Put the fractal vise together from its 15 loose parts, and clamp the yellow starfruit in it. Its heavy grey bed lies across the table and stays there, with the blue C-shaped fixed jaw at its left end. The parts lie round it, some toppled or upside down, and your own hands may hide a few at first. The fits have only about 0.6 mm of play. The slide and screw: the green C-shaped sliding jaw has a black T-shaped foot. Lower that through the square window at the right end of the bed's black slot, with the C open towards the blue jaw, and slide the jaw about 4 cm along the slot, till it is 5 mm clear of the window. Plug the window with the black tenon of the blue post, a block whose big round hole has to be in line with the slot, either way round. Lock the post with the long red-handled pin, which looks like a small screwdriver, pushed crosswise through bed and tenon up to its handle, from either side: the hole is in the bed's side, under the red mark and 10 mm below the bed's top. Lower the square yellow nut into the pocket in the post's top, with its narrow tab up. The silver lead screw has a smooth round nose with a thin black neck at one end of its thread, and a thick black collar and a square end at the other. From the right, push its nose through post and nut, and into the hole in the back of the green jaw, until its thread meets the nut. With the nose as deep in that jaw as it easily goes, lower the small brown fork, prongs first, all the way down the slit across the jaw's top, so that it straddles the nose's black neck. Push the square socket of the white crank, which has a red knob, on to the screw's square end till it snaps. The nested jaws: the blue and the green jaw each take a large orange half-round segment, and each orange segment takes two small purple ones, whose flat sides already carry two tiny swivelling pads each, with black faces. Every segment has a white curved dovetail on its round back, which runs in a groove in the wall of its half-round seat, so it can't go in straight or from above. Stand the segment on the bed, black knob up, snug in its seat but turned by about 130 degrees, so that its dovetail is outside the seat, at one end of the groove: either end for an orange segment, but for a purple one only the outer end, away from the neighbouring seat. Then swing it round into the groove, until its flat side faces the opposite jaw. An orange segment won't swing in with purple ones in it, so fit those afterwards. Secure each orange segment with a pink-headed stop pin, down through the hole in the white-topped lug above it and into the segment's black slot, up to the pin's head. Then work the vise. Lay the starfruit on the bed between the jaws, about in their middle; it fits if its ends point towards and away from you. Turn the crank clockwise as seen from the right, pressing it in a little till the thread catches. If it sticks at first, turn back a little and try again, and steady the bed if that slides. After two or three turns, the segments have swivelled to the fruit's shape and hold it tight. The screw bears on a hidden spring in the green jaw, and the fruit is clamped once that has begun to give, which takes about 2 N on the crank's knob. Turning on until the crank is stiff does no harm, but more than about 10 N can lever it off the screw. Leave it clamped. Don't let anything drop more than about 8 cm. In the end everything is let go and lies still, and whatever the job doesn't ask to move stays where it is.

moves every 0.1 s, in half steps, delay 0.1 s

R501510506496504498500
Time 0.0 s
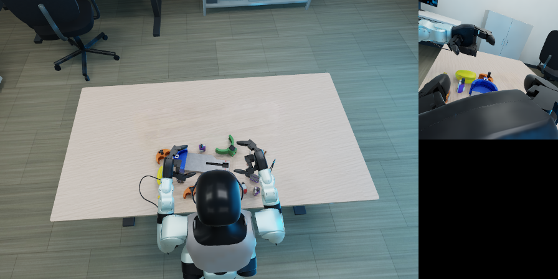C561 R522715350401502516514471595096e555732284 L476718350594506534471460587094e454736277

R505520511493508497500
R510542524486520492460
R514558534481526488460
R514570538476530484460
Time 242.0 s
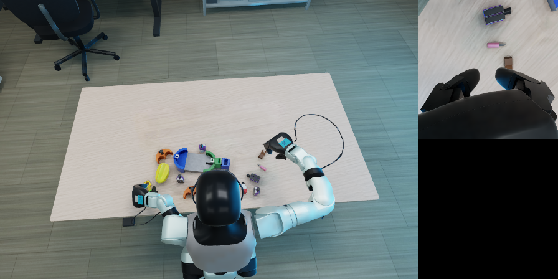C561 R565730359499600500425499566021e584689301 L425765336518577562403502526026e467738282

L502500499497518518505
L499500498498524527505
L500498500498528532505
L502496503498528532505
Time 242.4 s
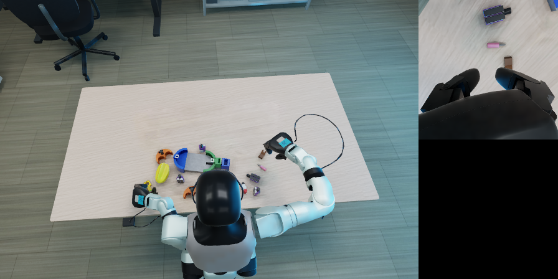C561 R565730359499600500425499566021e584689301 L425766335516580558407492535026e467738278

L501498502497530533505
L500498500497530533505
L503498501497532533500
L502498499497530533500
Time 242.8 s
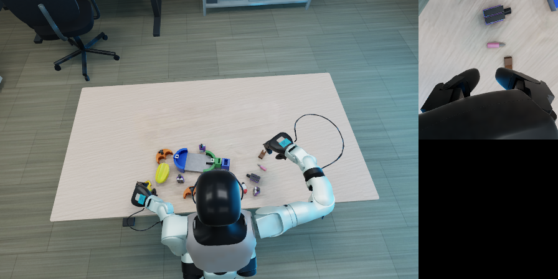C561 R565730359499600500425499566021e584689301 L425766335510583554417477551026e465737273

L502498499497532533500
L501500497498530534500
L501500497496530535500
L501500497495530534500
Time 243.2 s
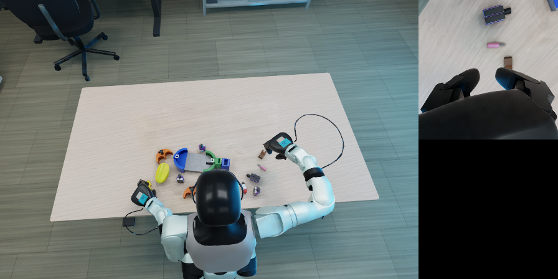C561 R565730359499600500425499566021e584689301 L425765335503586551435463566026e462736269

L500500496497528533500
L500502496497528530500
L499502494496528531500
L497500495496528531500
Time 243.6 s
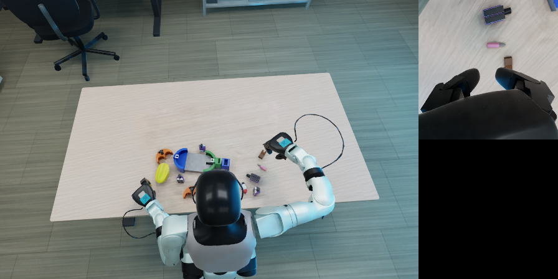C561 R565730359499600500425499566021e584689301 L426765335496587550456454577026e458735265

L497500492495528534500
L496502493497528533500
L496502493495528534500
L495502491497528533500
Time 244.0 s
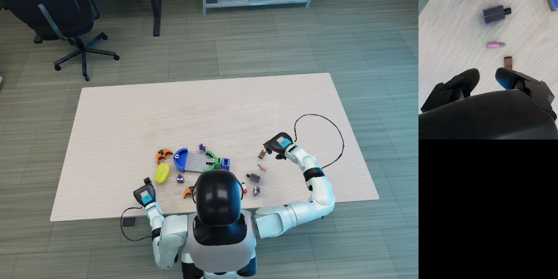C561 R565730359499600500425499566021e584689301 L426765335487586549480449584026e454733263

L495502491495528534500
L494502490495526534500
L494500490494526532500
L494500490496526531500
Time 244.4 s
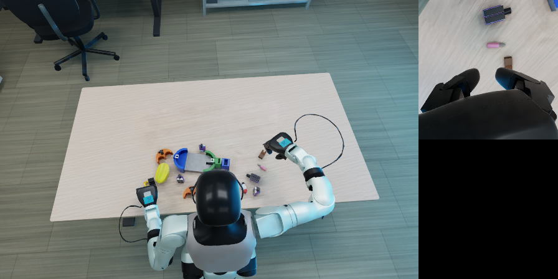C561 R565730359499600500425499566021e584689301 L427765335480584550506450586026e450730262

L492500491496526531500
L492502491496524531500
L490502492497524533500
L489500490497526533500
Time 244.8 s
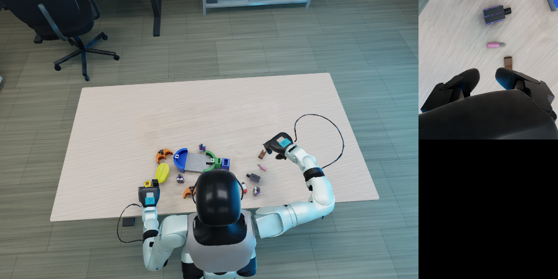C561 R565730359499600500425499566021e584689301 L427765335473581553531455584026e446728262

L489500490495526534500
L489498490495526534500
L489500490495526534500
L488500491497526533500
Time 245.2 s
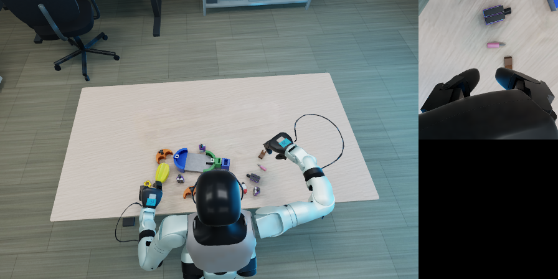C561 R565730359499600500425499566021e584689301 L428765334468576557554465577026e442726263

L488500491497524533500
L488500491497524533500
L487496494498524534500e469476507
L487496494497522533500e469472510
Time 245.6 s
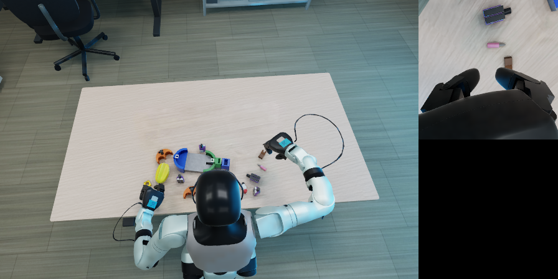C561 R565730359499600500425499566021e584689301 L428765333465571561572479566026e439724264

L487496494498522532500
L490498495499522529500
L485496495499516524500
L485496498500510519500
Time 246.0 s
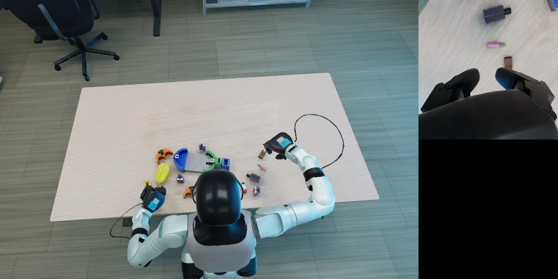C561 R565730359499600500425499566021e584689301 L429766332463565566585494553026e435720265

L485494498500504512500e483482511
L483496499501500506500e485484509
L485496498
L486496500502492499500
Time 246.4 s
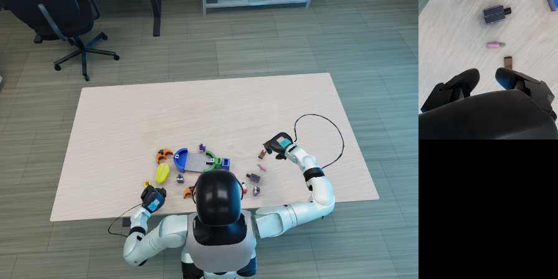C561 R565730359499600500425499566021e584689301 L429766332463563568588501547026e432718267

L484494501502492499500
L484494501503492501500
L484494501501494502500
L488498500
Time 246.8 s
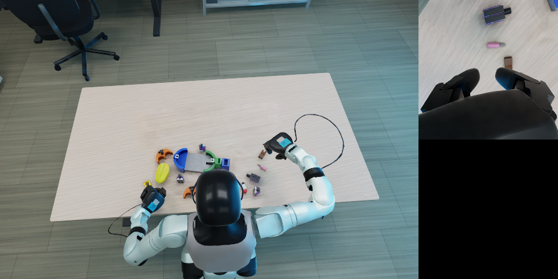C561 R565730359499600500425499566021e584689301 L428765332462563568587500549026e432718267

L494500499
hold
hold
hold
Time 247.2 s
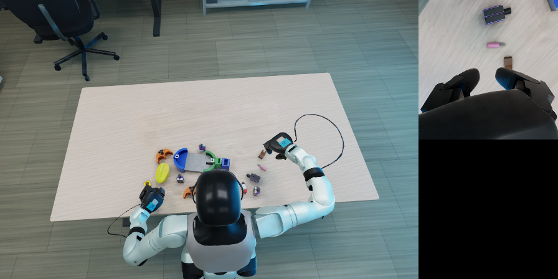C561 R565730359499600500425499566021e584689301 L427765332461563567587500550026e432718267

hold
L498504504
L495506508501500497500
L494512513
L496516512
L496516512e497504525
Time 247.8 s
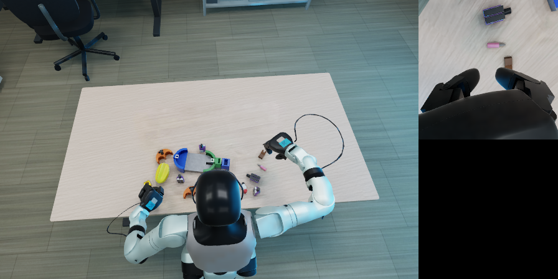C561 R565730359499600500425499566021e584689301 L425766334461563567586500550026e432719269

L497514507498502497500e493498523
L497512507
L497514507
L495510508
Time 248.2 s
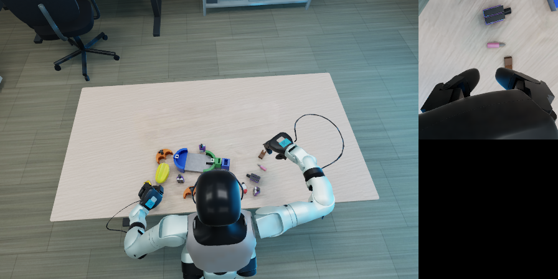C561 R565730359499600500425499566021e584689301 L425768336462564567587499550026e432719272

L499510506
L499508503
L504506502502500499472
L504504502502500499472
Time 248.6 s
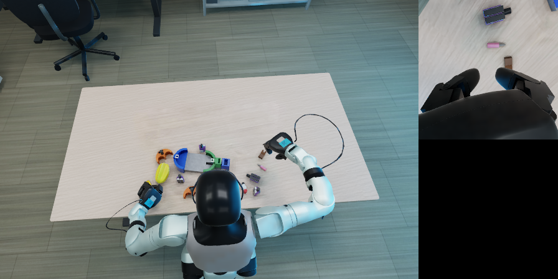C561 R565730359499600500425499566021e584689301 L423769337462564567586499550024e432720274

L506502501502502499481
L504500502500502500491
L504500502500502500491
L504500502500502500491
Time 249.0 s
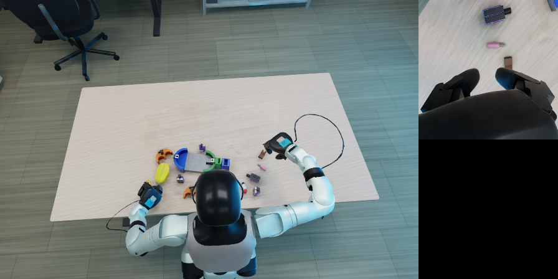C561 R565730359499600500425499566021e584689301 L424769337462564567586499550013e433721274

hold
hold
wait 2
L500492500
L500482500
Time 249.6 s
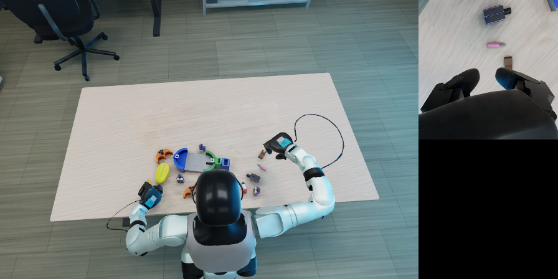C561 R565730359499600500425499566021e584689301 L424769337462564567587498550013e432720274

L502452499
L501426502
L512396509500496493491
L528384515499494487491
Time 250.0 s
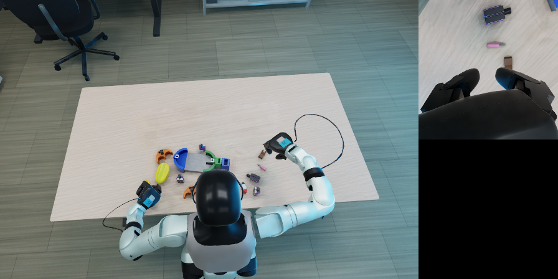C561 R565730359499600500425499566021e584689301 L424762336462565566587501549013e429713271

L550394523494490478491
L563408534492486472491
L572440533488482465491
L571460527483482466491
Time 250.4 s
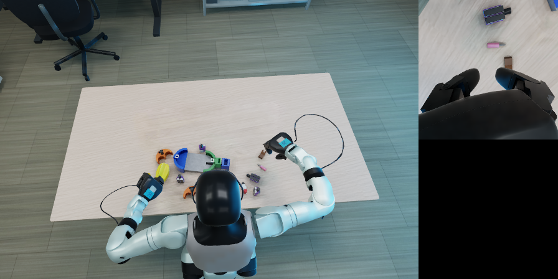C561 R565730359499600500425499566021e584689301 L431746339465572560584495555013e424701269

L574478525481482465491e498508523
L576486524478482464491
L577494523476480465491
L577502518473480465491
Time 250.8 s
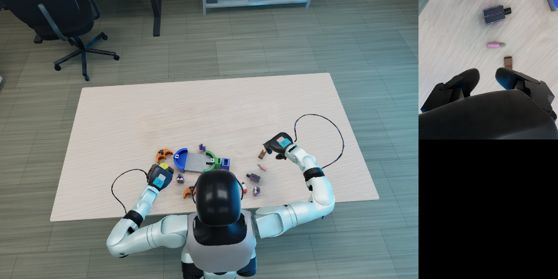C561 R565730359499600500425499566021e584689301 L444741344476584548575485564013e424703274

L575504515473482465491
L571506512475484466491
L572504514476484468491
L574502518476482468491
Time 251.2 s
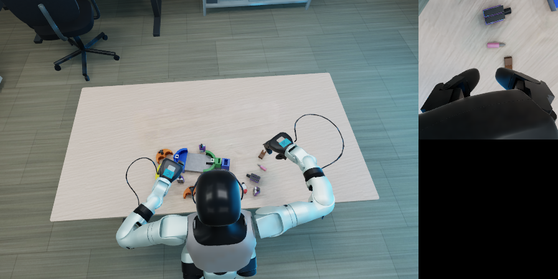C561 R565730359499600500425499566021e584689301 L457741348490594534564480574013e427713280

L573502519476482468491
L570502518477484470491
L570502518477484470491
L571502520477482467491
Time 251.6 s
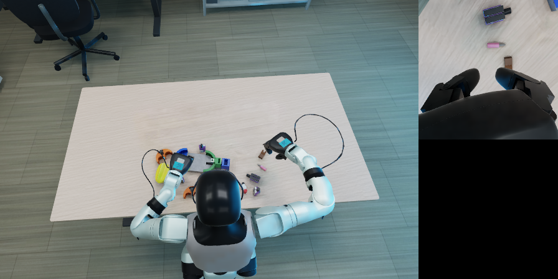C561 R565730359499600500425499566021e584689301 L471741352507598520552480583013e435722290

L572500521477480467491
L571500524478480469491
L571498524479482470491
L569498523480482472491
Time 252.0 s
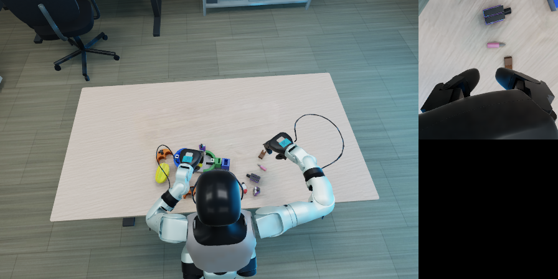C561 R565730359499600500425499566021e584689301 L484742356526596507539483591013e446728298

L567498524479482470491
L572498526480482468491
L571500524481484469491
L565500521483486473491
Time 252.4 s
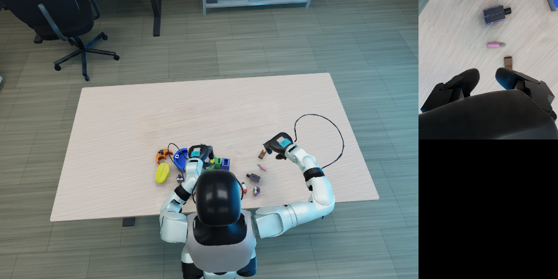C561 R565730359499600500425499566021e584689301 L497742359543590498526490596013e458730305

L551496518486488478491
L541498517491490482491
L534498514493494485491
L533498512496496486491
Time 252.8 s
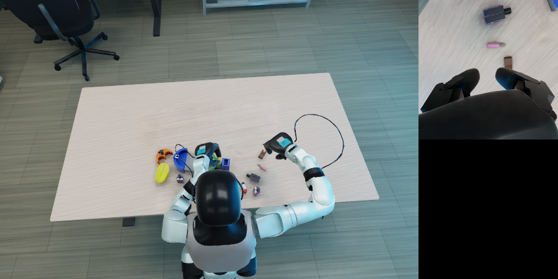C561 R565730359499600500425499566021e584689301 L505744362555583493517497598013e466730307

L530494510498496489491
L529492508499498491491
L523490507500500493491
L522492505500500493491
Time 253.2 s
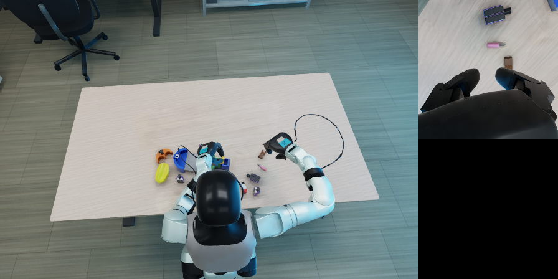C561 R565730359499600500425499566021e584689301 L508745363560580492513500599013e470729308

L522494505503500493491
L526496505503502493491
L522494505503502493491
L518490503502504496491
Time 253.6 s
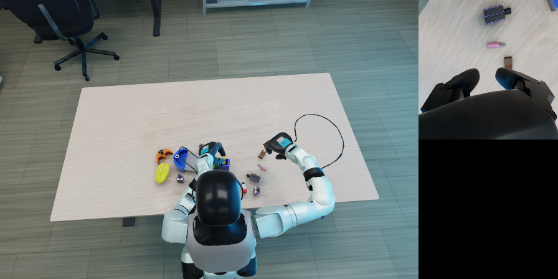C561 R565730359499600500425499566021e584689301 L509747364562578492511501599013e472729308

L515486502505504497491
L516484499506504499491
L514484500506504499491
L514486500506504499491
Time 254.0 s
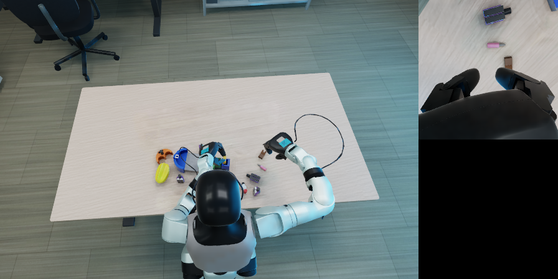C561 R565730359499600500425499566021e584689301 L510747364563577492511502599013e472729308

L510488501504504500491
L507492500
L504494500
hold
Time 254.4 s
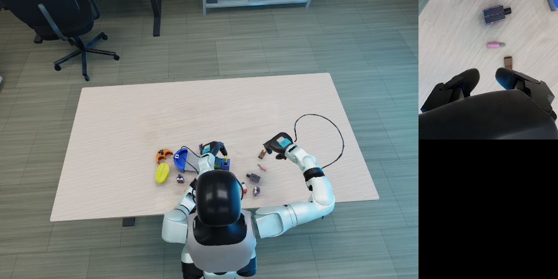C561 R565730359499600500425499566021e584689301 L511746364563577492512500599013e473729308

hold
hold
hold
L500502500495498503491
L499502498490498506491
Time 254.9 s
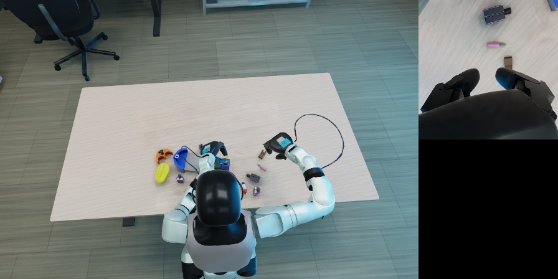C561 R565730359499600500425499566021e584689301 L512745364563577492513500599013e473729309

L499510498490498506491
L496518498493498504491
L496520498
L497516499
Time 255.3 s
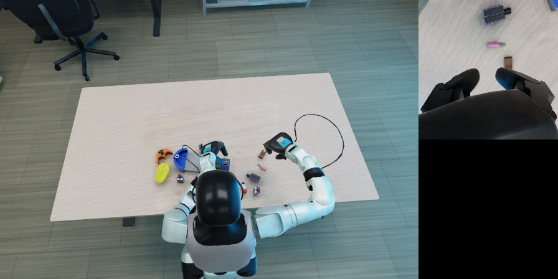C561 R565730359499600500425499566021e584689301 L512746364561579489512504599013e473728310

L497514499
L499514498
L499514498
L499516498
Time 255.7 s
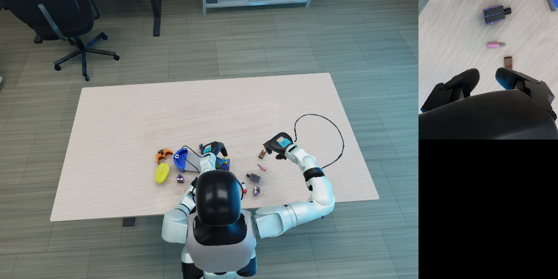C561 R565730359499600500425499566021e584689301 L512748364560579490512503599013e474728309

L499518498
L499522498
L499516498
L499518498
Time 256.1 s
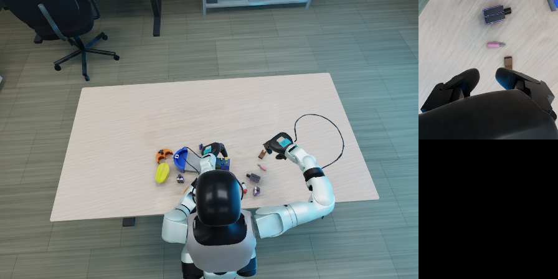C561 R565730359499600500425499566021e584689301 L512750364560579490512504599013e474729308

L499518498
L499518498
L499518498
L497520499
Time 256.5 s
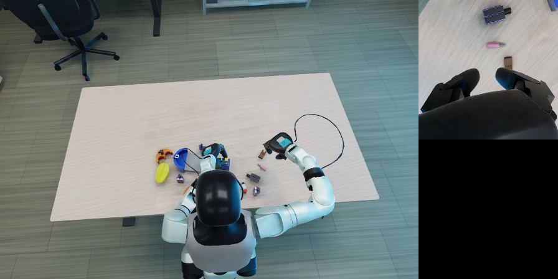C561 R565730359499600500425499566021e584689301 L512752364560579490512504599013e474729308

L499516498
L499516498
L499516498
L499516498
